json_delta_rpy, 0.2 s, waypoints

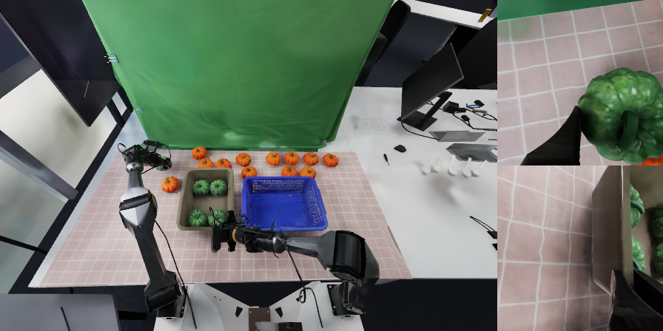R 223 139 87, 43 52 -74, 85 5 53, 12. L 559 469 69, 47 -9 -88, -18 -98 1, 77. Camera -68 57 852, 62 -3 -78, -1 -100 3

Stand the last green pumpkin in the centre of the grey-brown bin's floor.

{"right": {"rotation": {"roll": 0.2, "pitch": 0.3, "yaw": -0.6}, "grip": 0.06}, "left": {"position": {"x": -20.3, "y": -29.8, "z": 40.0}, "rotation": {"roll": -0.2, "pitch": -0.2, "yaw": -1.1}, "grip": 0.72}}
